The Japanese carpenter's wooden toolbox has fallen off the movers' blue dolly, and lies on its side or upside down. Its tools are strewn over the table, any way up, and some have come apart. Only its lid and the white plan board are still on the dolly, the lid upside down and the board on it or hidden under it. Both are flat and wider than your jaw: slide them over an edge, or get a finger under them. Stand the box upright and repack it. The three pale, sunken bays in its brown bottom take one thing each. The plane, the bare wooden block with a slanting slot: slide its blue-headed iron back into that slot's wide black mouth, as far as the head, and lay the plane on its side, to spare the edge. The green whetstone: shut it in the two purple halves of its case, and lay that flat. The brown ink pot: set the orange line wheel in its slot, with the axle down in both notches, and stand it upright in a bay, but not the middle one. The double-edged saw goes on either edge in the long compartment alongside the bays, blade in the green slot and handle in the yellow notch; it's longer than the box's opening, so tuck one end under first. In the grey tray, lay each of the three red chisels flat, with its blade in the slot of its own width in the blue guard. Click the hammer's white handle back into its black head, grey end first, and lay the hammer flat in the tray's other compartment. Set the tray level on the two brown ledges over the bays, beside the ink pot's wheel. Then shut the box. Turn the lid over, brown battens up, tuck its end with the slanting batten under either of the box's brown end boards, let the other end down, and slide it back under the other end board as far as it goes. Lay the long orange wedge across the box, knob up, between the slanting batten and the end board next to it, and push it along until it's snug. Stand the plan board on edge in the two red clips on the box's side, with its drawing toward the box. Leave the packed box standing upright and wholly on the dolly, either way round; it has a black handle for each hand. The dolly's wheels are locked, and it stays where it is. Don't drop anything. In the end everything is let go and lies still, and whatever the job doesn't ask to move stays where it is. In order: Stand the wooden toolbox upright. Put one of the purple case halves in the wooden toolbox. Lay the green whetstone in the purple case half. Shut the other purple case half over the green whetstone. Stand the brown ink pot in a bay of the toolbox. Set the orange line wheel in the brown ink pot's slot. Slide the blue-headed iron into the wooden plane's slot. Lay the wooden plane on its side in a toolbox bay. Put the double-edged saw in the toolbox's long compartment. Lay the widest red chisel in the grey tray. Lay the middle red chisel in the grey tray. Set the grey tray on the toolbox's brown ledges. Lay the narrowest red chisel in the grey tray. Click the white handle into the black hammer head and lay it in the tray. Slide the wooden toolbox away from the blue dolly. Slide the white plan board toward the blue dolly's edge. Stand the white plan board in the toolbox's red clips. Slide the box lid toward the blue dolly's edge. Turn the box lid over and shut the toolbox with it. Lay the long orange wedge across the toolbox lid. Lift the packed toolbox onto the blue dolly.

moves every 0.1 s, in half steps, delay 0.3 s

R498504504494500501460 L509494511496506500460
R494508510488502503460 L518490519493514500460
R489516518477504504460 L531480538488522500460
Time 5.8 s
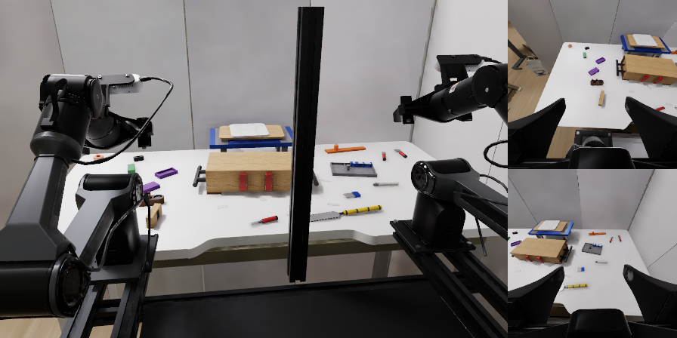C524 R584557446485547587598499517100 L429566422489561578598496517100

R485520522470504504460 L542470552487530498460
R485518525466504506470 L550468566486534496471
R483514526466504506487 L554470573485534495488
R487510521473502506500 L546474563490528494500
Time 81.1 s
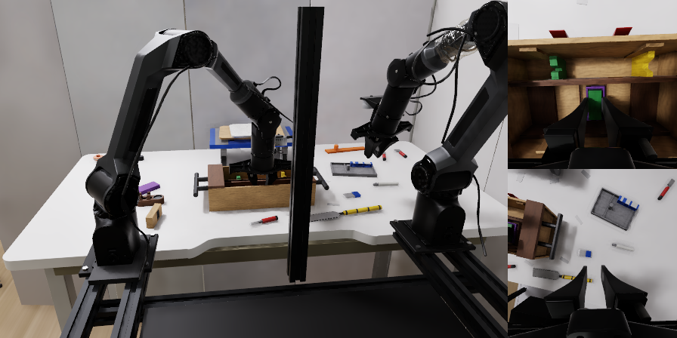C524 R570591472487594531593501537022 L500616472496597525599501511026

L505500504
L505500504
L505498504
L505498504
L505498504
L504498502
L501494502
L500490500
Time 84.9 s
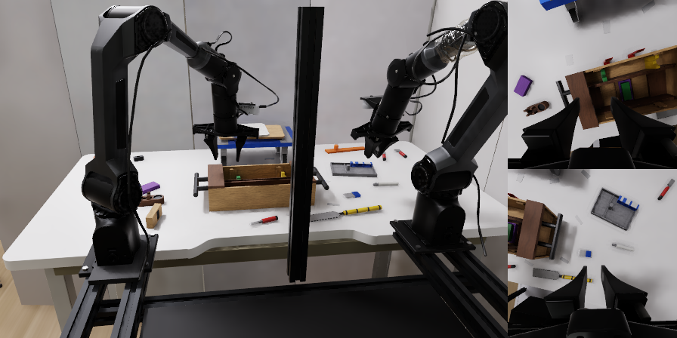C524 R570591472487594531593501537022 L478594476499598519599504487051

L441490509494518501500
L433498511494520501500
L417500513492526502500
L439500510495518503500
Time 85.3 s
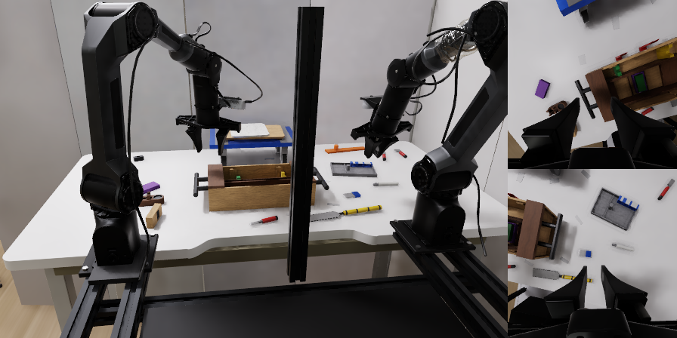C524 R570591472487594531593501537022 L467590477499599515597505475051

L442516508495518503500
L437528511494518501500
L425538514494524501500
L443534510494518501500
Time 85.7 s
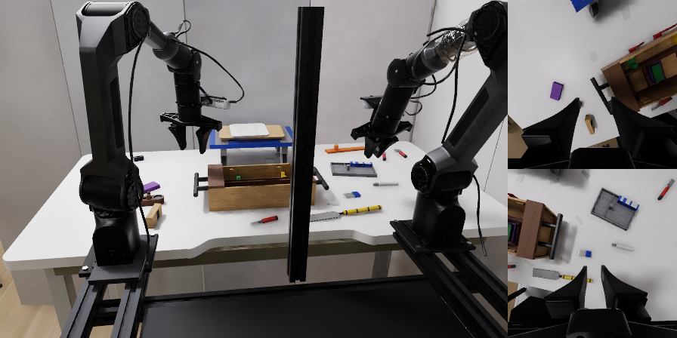C524 R570591472487594531593501537022 L456590479499599512593505463051

L446540511497518502500
L442546515497518502500
L429554518495520503500
L446542515496516500500
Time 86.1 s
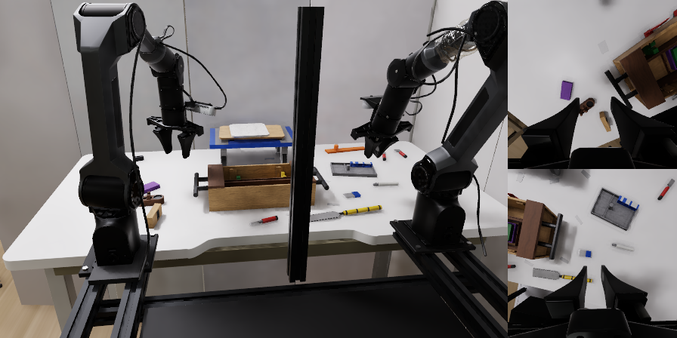C524 R570591472487594531593501537022 L445594479499600508588504453051

L446540515496516500500
L446540515498516501500
L446538518498516501500
L451534519501514502500
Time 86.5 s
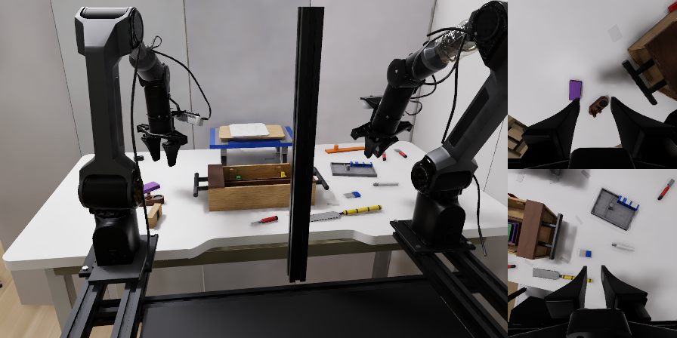C524 R570591472487594531593501537022 L436600481499600504582503443051

L468524516501508502500
L472520516503506501500
L472518516501506502500
L472518516
